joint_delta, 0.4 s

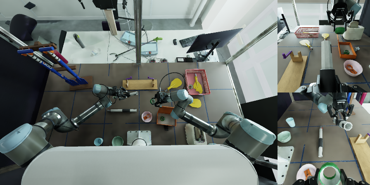R joints 43 -73 118 -53 130 -3, 388 -135 293, 3 64 -77, 100 -6 -1, 50. L joints -47 -120 -86 -171 -135 -10, 470 101 257, -2 -82 -57, -100 2 0, 37. Camera 152 -4 1276, 32 0 -95, -2 -100 -1

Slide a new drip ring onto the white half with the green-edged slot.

R518665249847515656460 L500500500500500500463
